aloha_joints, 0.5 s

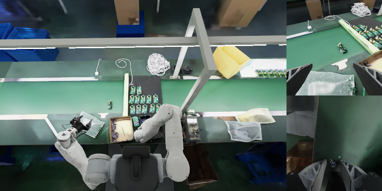R joints 8 -89 -56 -112 92 51 -14, 235 -95 14, 6 -27 -96, 98 22 0, 25. L joints 101 -73 -141 -115 19 36 -82, 356 413 206, 76 -27 -59, -37 -93 -6, 80. Camera -9 -37 1336, 45 0 -89, -1 -100 -1
[1.769, -1.275, -2.460, -2.002, 0.334, 0.632, -1.435, 1.00, 0.136, -1.548, -0.975, -1.951, 1.605, 0.886, -0.241, 0.31]

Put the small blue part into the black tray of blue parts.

[1.769, -1.275, -2.460, -2.002, 0.334, 0.632, -1.435, 1.00, 0.137, -1.557, -0.974, -1.948, 1.600, 0.887, -0.236, 0.04]
